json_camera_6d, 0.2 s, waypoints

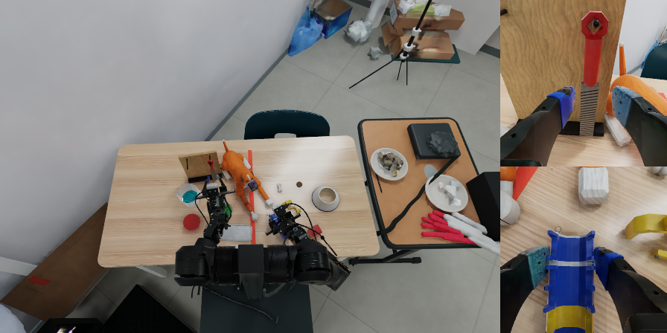R 108 221 1286, -35 -21 91, 86 -45 23, 38. L -157 44 1245, -18 -86 48, 98 -18 4, 32. Camera 1276, -1 -46 -89
{"right": {"position": [0.108, 0.221, 1.286], "rotation": [-0.359, -0.870, -0.338, 0.865, -0.446, 0.231], "gripper": 0.038}, "left": {"position": [-0.157, 0.044, 1.245], "rotation": [-0.047, -0.482, -0.875, 0.983, -0.177, 0.044], "gripper": 0.032}}

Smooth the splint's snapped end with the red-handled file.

{"right": {"position": [0.106, 0.221, 1.290], "rotation": [-0.359, -0.868, -0.343, 0.861, -0.450, 0.236], "gripper": 0.000}, "left": {"position": [-0.157, 0.048, 1.240], "rotation": [-0.032, -0.484, -0.875, 0.985, -0.162, 0.053], "gripper": 0.031}}
